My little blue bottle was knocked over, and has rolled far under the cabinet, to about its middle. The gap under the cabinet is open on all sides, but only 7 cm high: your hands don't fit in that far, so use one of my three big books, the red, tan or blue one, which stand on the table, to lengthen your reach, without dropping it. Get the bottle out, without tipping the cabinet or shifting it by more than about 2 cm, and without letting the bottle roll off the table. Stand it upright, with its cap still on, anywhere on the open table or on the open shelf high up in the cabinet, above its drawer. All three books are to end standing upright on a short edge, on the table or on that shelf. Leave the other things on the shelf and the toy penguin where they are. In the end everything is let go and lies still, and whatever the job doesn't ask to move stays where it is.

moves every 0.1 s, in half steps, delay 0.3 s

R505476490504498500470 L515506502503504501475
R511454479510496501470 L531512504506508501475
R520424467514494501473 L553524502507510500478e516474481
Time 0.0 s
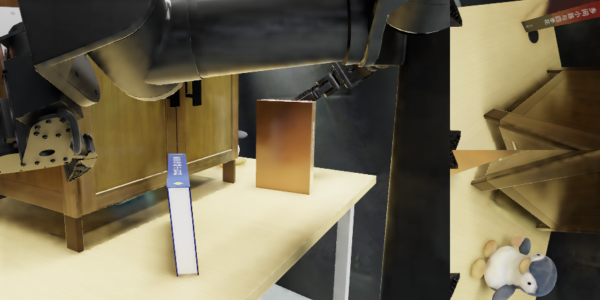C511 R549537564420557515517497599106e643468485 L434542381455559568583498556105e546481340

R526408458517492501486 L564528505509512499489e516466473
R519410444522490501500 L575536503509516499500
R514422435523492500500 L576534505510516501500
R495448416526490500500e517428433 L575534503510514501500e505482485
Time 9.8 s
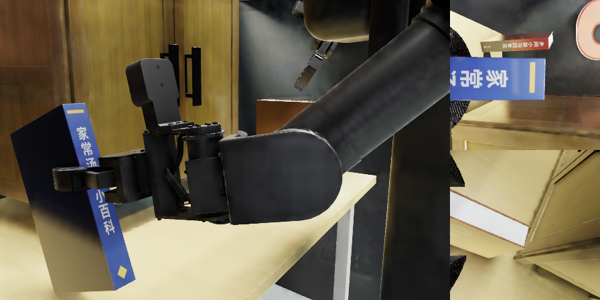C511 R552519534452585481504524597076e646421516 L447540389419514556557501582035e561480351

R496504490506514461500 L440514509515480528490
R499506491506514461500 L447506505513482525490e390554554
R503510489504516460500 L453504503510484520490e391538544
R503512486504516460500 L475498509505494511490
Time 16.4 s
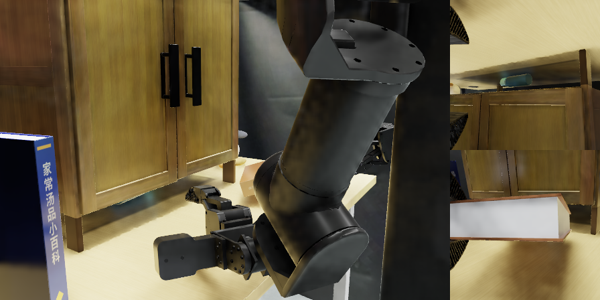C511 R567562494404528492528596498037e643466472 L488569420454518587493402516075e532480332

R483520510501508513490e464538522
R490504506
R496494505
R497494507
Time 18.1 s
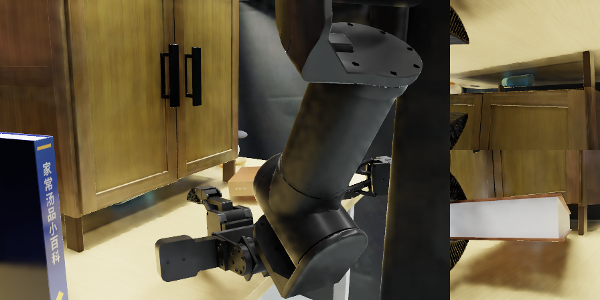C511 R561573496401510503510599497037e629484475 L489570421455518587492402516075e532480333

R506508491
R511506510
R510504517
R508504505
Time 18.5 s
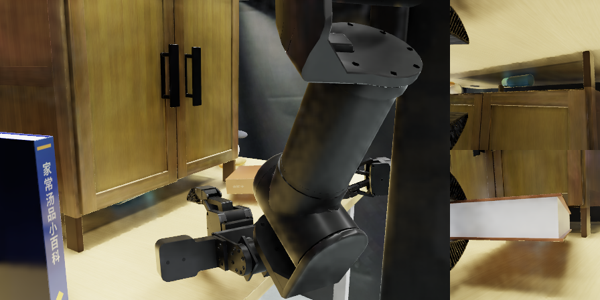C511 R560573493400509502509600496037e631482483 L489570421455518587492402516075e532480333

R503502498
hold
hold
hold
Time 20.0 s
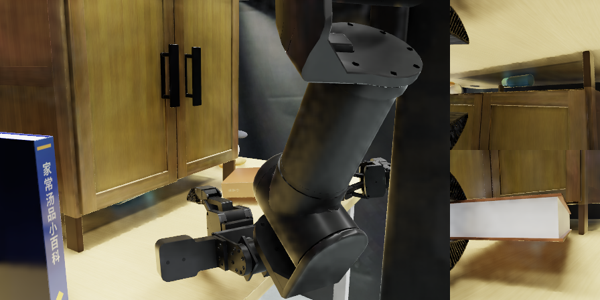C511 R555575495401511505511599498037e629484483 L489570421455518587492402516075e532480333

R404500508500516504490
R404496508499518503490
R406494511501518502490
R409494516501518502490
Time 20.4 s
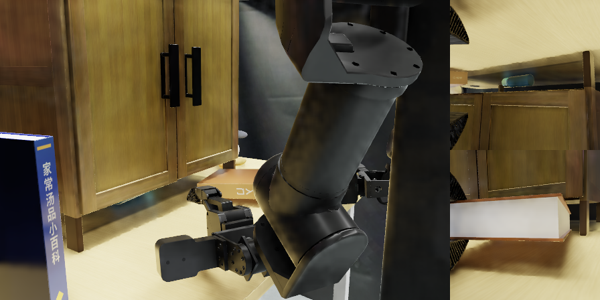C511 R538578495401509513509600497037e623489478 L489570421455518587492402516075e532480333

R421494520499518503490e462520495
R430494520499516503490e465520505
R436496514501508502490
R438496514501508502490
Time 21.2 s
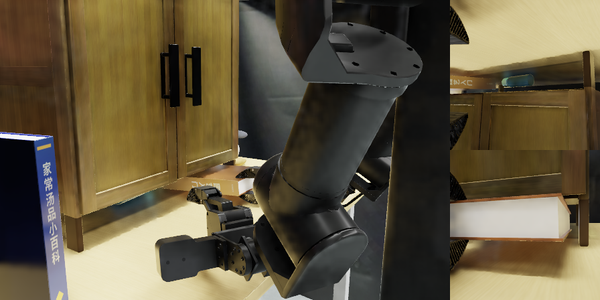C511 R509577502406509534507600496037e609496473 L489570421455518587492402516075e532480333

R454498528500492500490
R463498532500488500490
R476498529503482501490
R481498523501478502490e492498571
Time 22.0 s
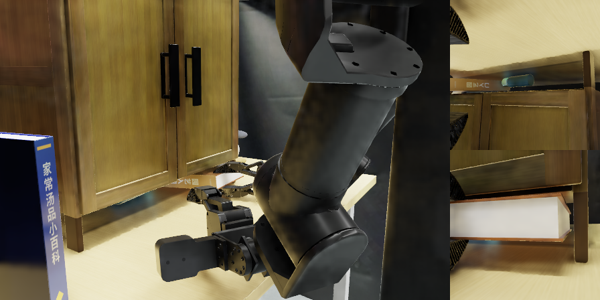C511 R495577514403509524508600496037e602499489 L489570421455518587492402516075e532480333

R524500497502478499490
R526498493501476502490
R528500492501476502490
R530500496500478500490
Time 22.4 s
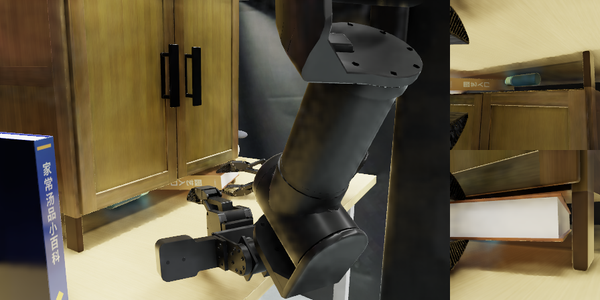C511 R497577514401509507508600497037e602497498 L489570421455518587492402516075e532480333

R529500498500478500490
R528500499500476500490
R519500500502480499490
R512498500502482499490
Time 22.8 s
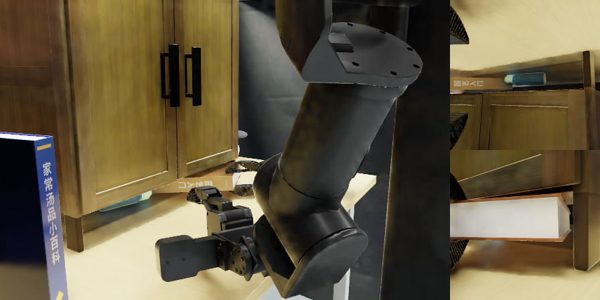C511 R503577512401508490508600499037e602495505 L489570421455518587492402516075e532480333

R503498498500490500490
hold
hold
hold
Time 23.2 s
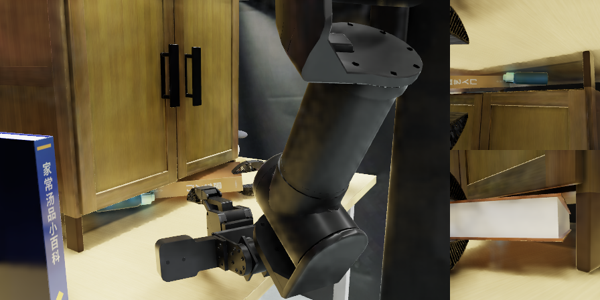C511 R507577511403509477509600501037e600494510 L489570421455518587492402516075e532480333

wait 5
R485498502499494503490
R471498502499490503490
R454498498501490502490
R451498493500492500490
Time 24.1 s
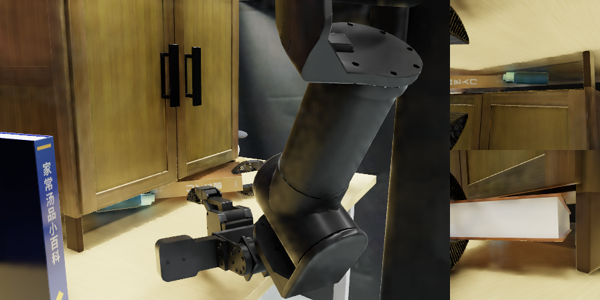C511 R507577511403509475509600500037e598494511 L489570421455518587492402516075e532480333

R450500484
R452502480
R463502471
R472502466500496500490
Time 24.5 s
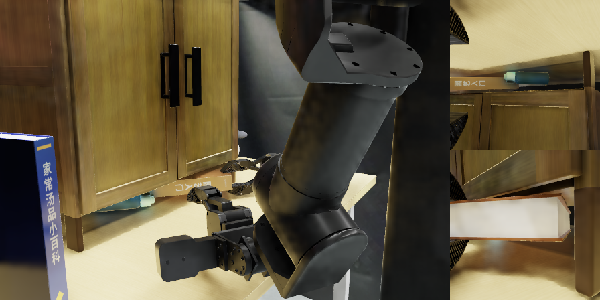C511 R499577510405507470508600500037e590495512 L489570421455518587492402516075e532480333

R488500458500492500490
R502502454502490499490
R515502451502492499490
R520504448501492497490
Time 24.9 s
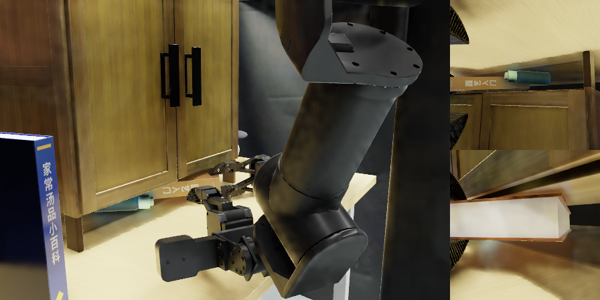C511 R492577505405507468508600500037e587496511 L489570421455518587492402516075e532480333

R527502448499492498490
R532502452500494500490
R538502455500494500490
R542502458
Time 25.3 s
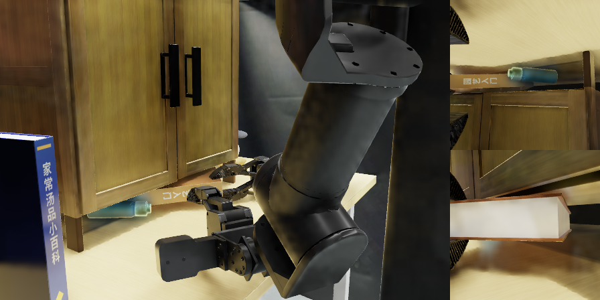C511 R494577496407508463508600501037e591496509 L489570421455518587492402516075e532480333

R542502458499494498490
R544502457500494500490
R542500458500494500490
R542500458500494500490
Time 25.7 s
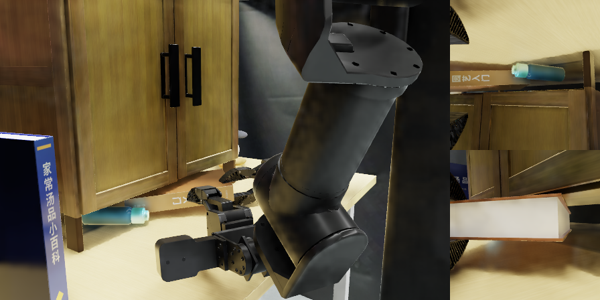C511 R501577488409508460508600501037e597496508 L489570421455518587492402516075e532480333

R535500455500494500490
R529500452499494498490
R516498450499494498490
R507500451
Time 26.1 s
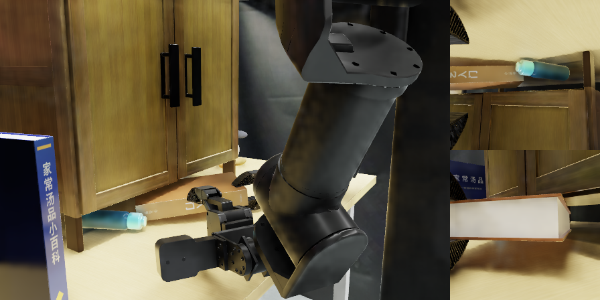C511 R508577481410508457508600502037e602495506 L489570421455518587492402516075e532480333

R504500469
R503500482
R501502494
R501500494
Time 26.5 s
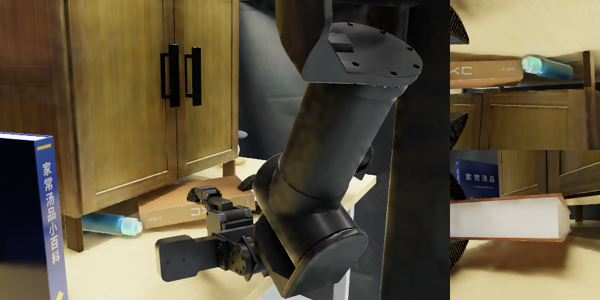C511 R511577473411508455508600502037e605494504 L489570421455518587492402516075e532480333

R501500494
R501500494
R502502496
hold
hold
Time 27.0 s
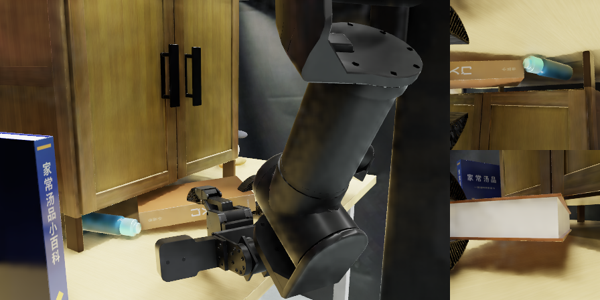C511 R511577472411508455508600502037e605495504 L489570421455518587492402516075e532480333

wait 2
R526500508500498500490
R551500513
R584500526
R601500530503500501490
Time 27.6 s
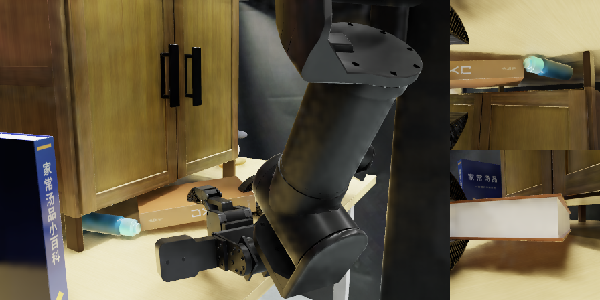C511 R512577471411508454508600502037e606494504 L489570421455518587492402516075e532480333

R611500535 L495502503493498504500
R614502536 L491504508486498511500
R613500538502500496490 L487502513476496517500
R609498539504500495490 L485504514469496522500
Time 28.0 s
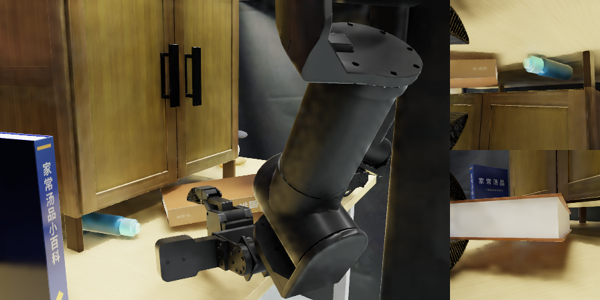C511 R528576476412508454507600503037e612490506 L488570421455518587493402517075e532480333

R587482545507494489490 L484500517469494522500
R564468550511490484490 L484504517467494523500
R530442559515482479490 L487504520467494523500
R507430561516478473490 L485504518467494523500
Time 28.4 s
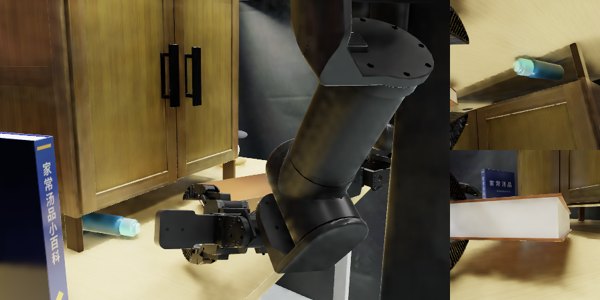C511 R549576483412511453510599505037e620483510 L485571424449528581505407535075e535480334

R497418560515474472490 L482502520467496523500
R495418557517474471490 L480502521468496524500
R497424549520474471490 L480502521468494524500e528520537
R497430544520476471490 L482506520467494523500e524520539
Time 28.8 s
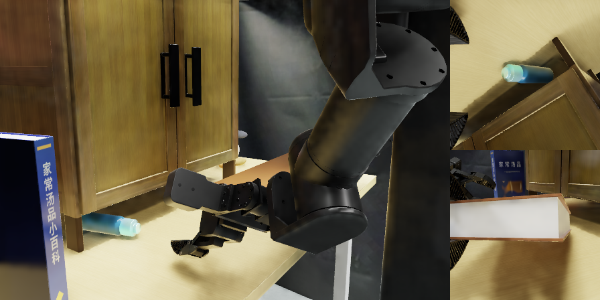C511 R555566495422532446526595517037e626463527 L481572427441539571518421558075e540482337

R499436536520476471490 L477508516467494523500
R499440533522476470490 L472510520467494523500
R499440533524478471490 L472516527467494523500
R498440534524478471490e407376517 L469520531467496523500
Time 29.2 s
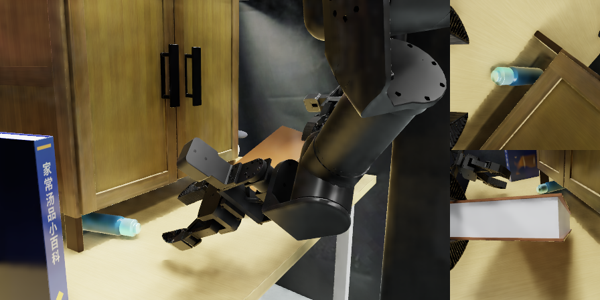C511 R555552506441554440542584535037e617435545 L477573431431543558528442576075e544486344

R499446533524478471490e415390503 L466526533469496522500e471538556
R498452534527478472490 L464528534469496522500e461540559
R497458533528478473490 L463524539469498522500
R494462532528478473490 L466524540470498521500
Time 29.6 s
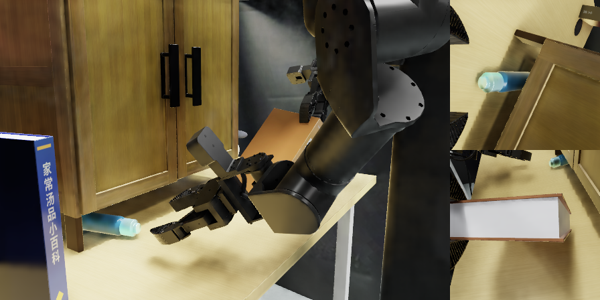C511 R555541512464575444552566554037e600411551 L471576436422543544532467589075e544492355

R495466529528480473490 L471522529476496517500
R495470529529480475490 L476520522480496513500e455522544
R497478525528480476490 L487512510490498506500e456512516
R499484522528480476490 L494502509
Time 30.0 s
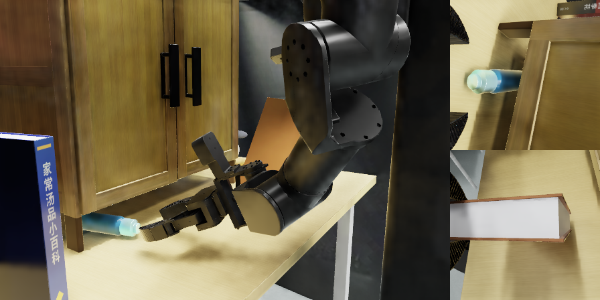C511 R555533519487589457555543572037e586395549 L464581443414539533533492594075e537498366

R501490516527482479490
R501492516527482479490
R499496514522486482490 L500502496e478502490
R498496513519488486490 Le472502489
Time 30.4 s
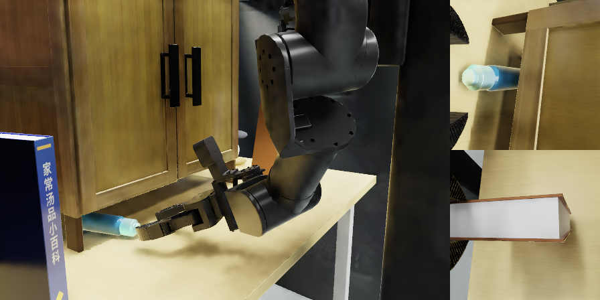C511 R555529523508596474550518584037e573387544 L462583445412537530532499595075e531501371

R500498507512492493490 L500498504
R500500504503496498490
R501500506
R502500508
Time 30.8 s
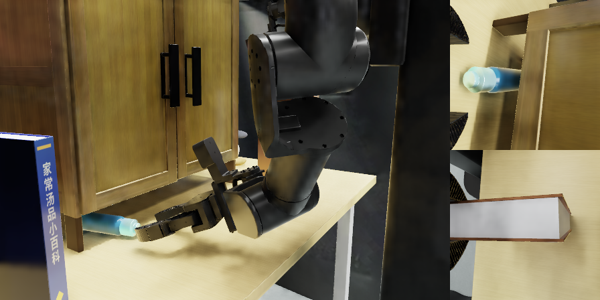C511 R554528525520597489545501590037e564385541 L462583445412537530532500595075e529501370

R502500511
R501500509
R500498507
R500498504
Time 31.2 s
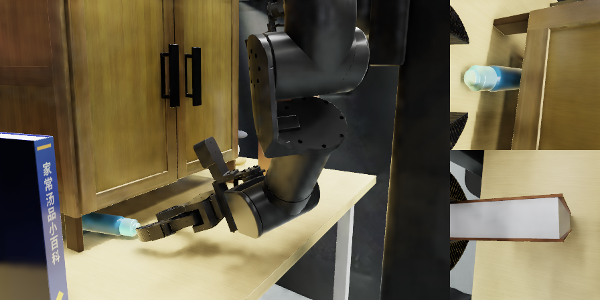C511 R555528524520597489544501590037e563385541 L462583445412538530532500595075e529501370

hold
hold
hold
hold
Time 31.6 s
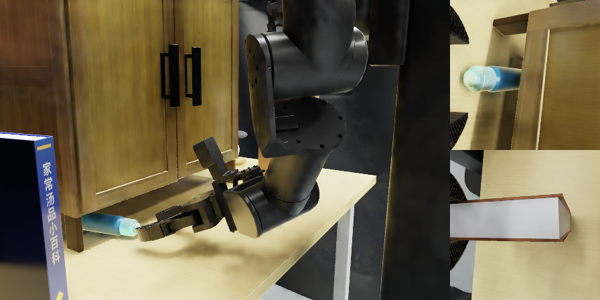C511 R555528525520597490544500590037e563385541 L462583445412537530532500595075e528501371

R500506500 L476502507
R500510500 L452506518
R500514500 L435506524
R499516498 L431506526498502501500
R499516498 L438506522e456504520
R499514498500500500490 L443504518e458504519
R499510498 L463502516
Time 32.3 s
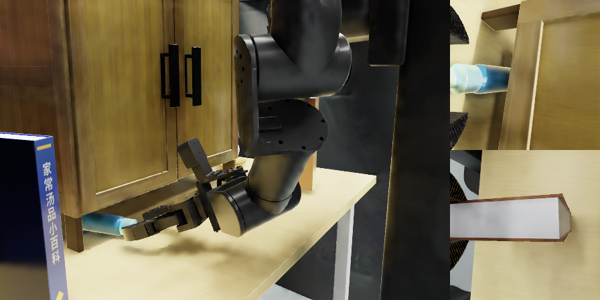C511 R555530526521597490544500590037e562386542 L453584448412537530532500595075e524502374

R499506498 L477502512
R499504498500500500540 L491504505499500498460
R499502498500500500540 L498502504499500498460
R498502497500500500536 L501500502500500500460
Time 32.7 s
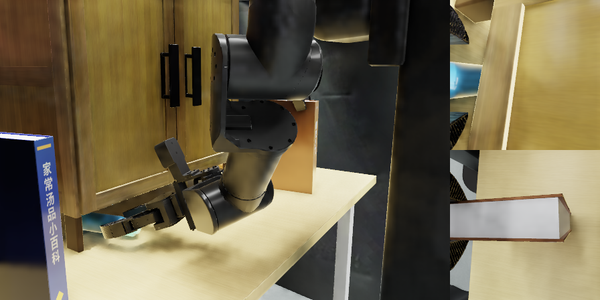C511 R555532526521597491544499590037e561388543 L443584451412537530533500595075e517503377

R499502498500500500519 L499502498500500500460
R501502497500500500506 L499502498500500500462
L500502500500500500462
L502502499500500500462
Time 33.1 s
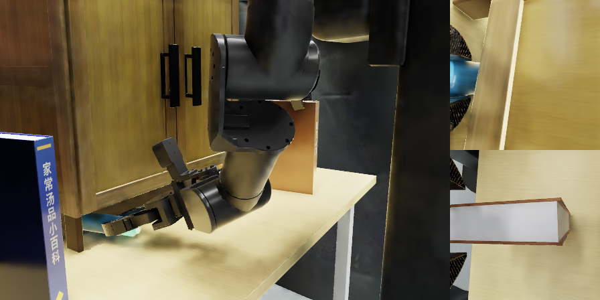C511 R555532526521597491544499590072e561388543 L443585452412537530533500595039e516503378

hold
hold
R500486500 L522498494499500498490
R501472502501500502500 L541494486500500496490
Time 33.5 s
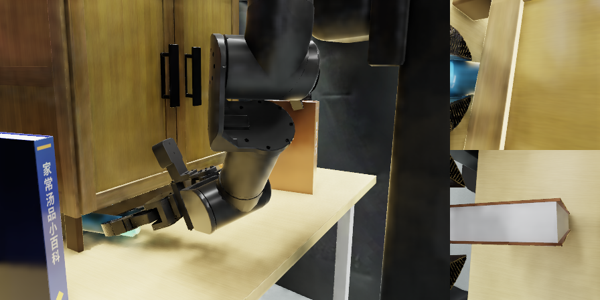C511 R555533526521597491544499590075e561388543 L442585452412537530533500595039e517503377

R500456504503500505500 L568488477498500489490e514490439
R502446503501500506500 L581482471497498488490e518486430
R500450504501500506500 L593476471496496479490
R499460506503500505500 L595472467494490471490
R499478503 L589462466494486464490
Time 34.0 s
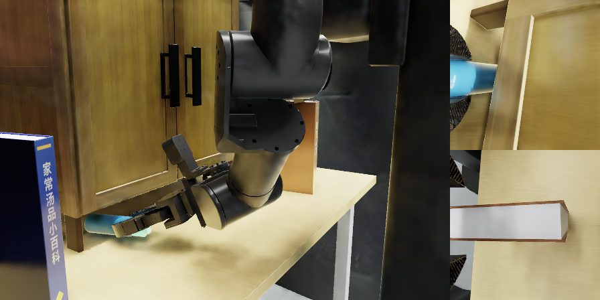C511 R555526526519598492543499590075e564383540 L451583448414542528531501595039e519501370

R500492500 L588460467495484461490
L576460467495484461490
L565466469495484458490e528478462
L545468474498484459490e524484474
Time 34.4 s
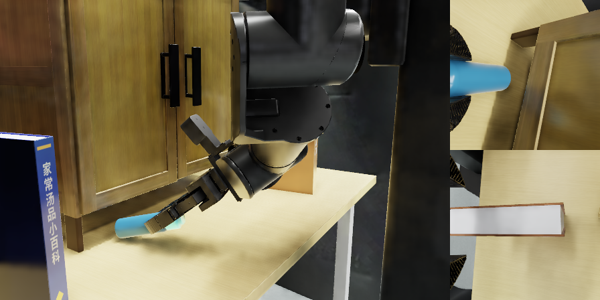C511 R555520527516598493543499590075e569377536 L469579440423562518523500597039e523497356

L533472477498482459490
L523474481499484461490
L519476481499484461490
L518476480499484461490e511500503
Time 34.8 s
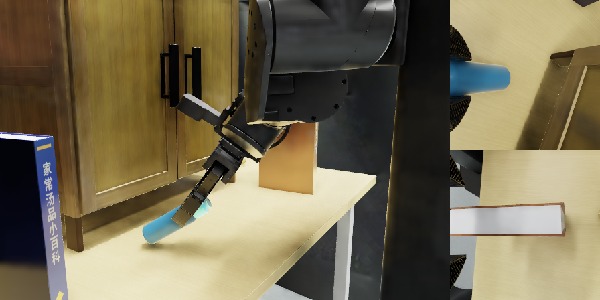C511 R555520527516598493543499590075e569377536 L482573434445583507511499599039e527493349

L516476481499484461490e514502508
L513482480499482461490
L507486481500484462490
L498490485504484465490
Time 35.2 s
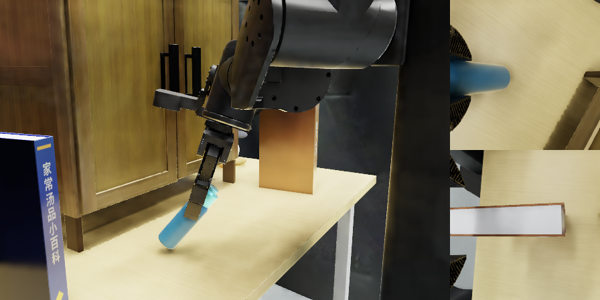C511 R555520527516598493543499590075e569377536 L488569430472596501500499600039e526493348

L491494485505484466490
L487498480505486466490
L486498481504486469490
L486500481504486469490
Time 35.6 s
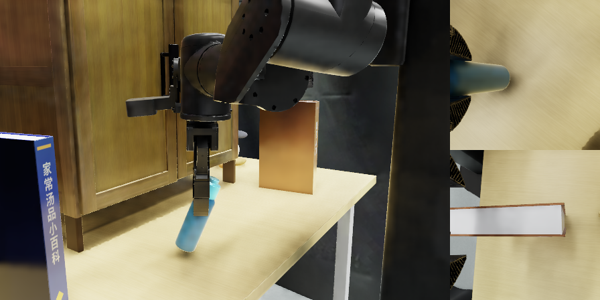C511 R555520526516598493543499590075e569377536 L491567427501600501489499599039e524493349

L490500483503486467490e439482481
L488500484503488475490e438480479
L487500487503492482490
L499500494501496490490
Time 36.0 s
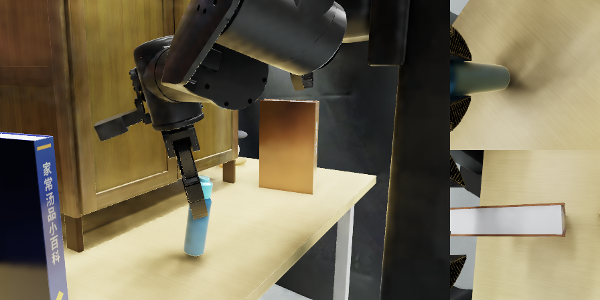C511 R555520526516598493543499590075e569377536 L491567424526596507478499598039e514492345

L495500496e486494497
Le488496496
hold
L502498503
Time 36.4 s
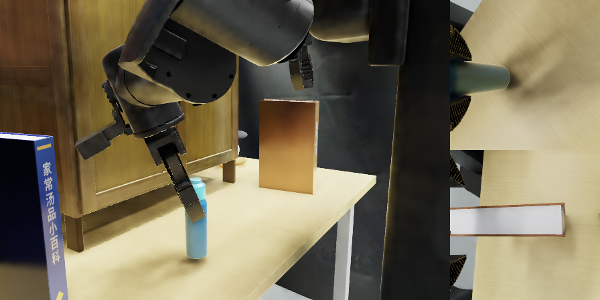C511 R555520526516598493543499590075e569377536 L489567421536593510473500596039e507489343

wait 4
L500504500
L500510500502500499490
L499514498e468484489
L500512496e458480486
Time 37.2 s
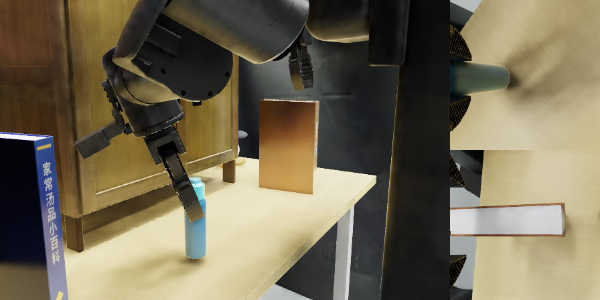C511 R555520526516598493543499590075e569377536 L489567422536593510473500596039e505488342

L498510492
L502508499
L500504500499500498534e479490496
L500502500500500500534e481490495
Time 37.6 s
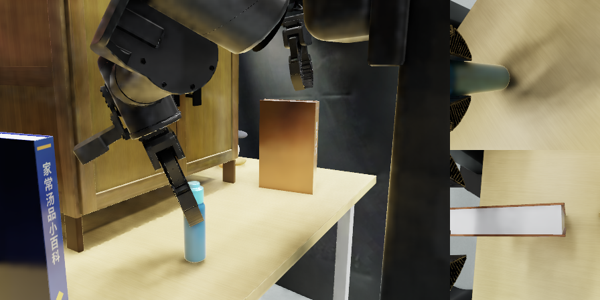C511 R555520526516598493543499590075e569377536 L489569422536593511473499596039e501486341

L498502497500502500531
L501502497500502500515
hold
hold
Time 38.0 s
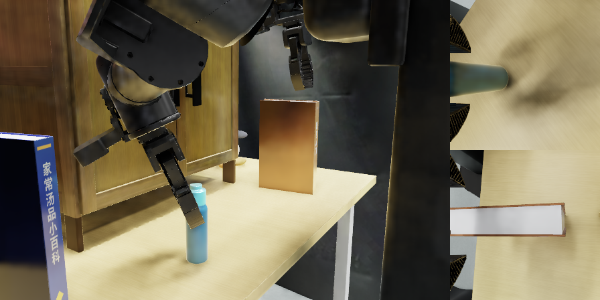C511 R555520526516598493543499590075e569377536 L489570422537592511473499596063e498485340

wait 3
L499474498
L498450497
L496428498
L499418494e460450466
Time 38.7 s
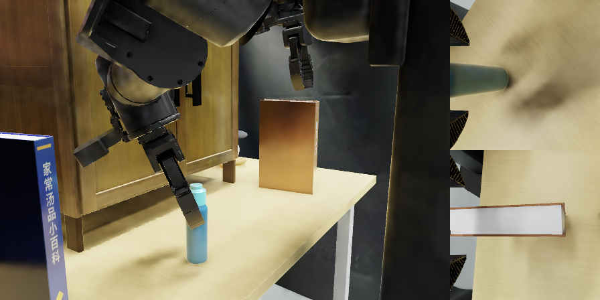C511 R555520526516598493543499590075e569377536 L489569421537593510474500596072e498484340

L497422495e450442465
L496432493
L500462500
L500488500e490488495
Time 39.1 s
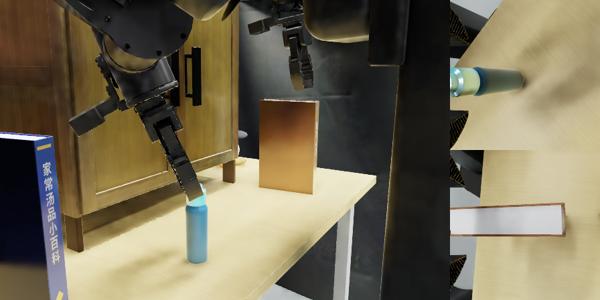C511 R555520526516598493543499590075e569377536 L488555420537592511473500596072e494478335

Le493492497
hold
hold
hold
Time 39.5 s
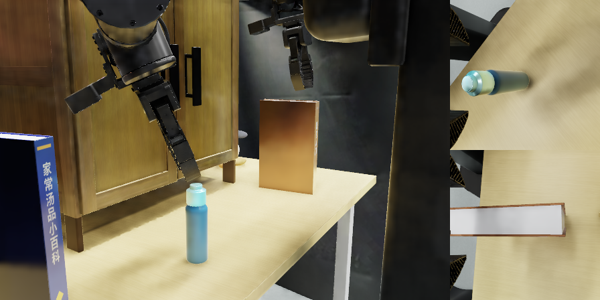C511 R555520526516598493543499590075e569377536 L488549420536593510474500596072e490473332

hold
hold
hold
hold
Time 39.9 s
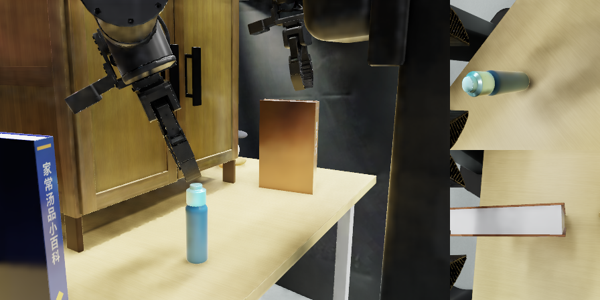C511 R555520526516598493543499590075e569377536 L488549420536593510474500596072e489473332

hold
hold
hold
hold
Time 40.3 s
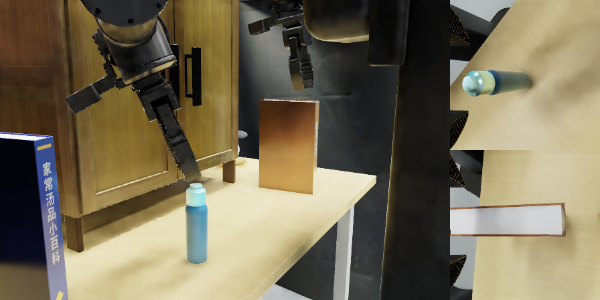C511 R555520526516598493543499590075e569377536 L488548420536593510474499596072e489473332

hold
hold
